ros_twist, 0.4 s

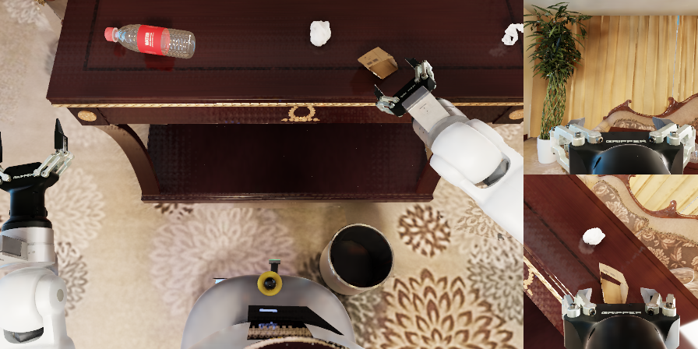R 609 -242 78, 85 16 -50, 47 -67 58, 76. L 422 431 176, 98 18 10, 17 -98 7, 103. Camera 96 20 785, 37 1 -93, 2 -100 0

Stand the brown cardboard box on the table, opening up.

right_twist: {linear: {x: 0.108, y: 0.028, z: -0.073}, angular: {x: 0.01, y: 0.01, z: 0.10}}
right_gripper: {position: 0.076}
left_twist: {linear: {x: 0.000, y: 0.000, z: 0.000}, angular: {x: 0.00, y: 0.00, z: 0.00}}
left_gripper: {position: 0.103}
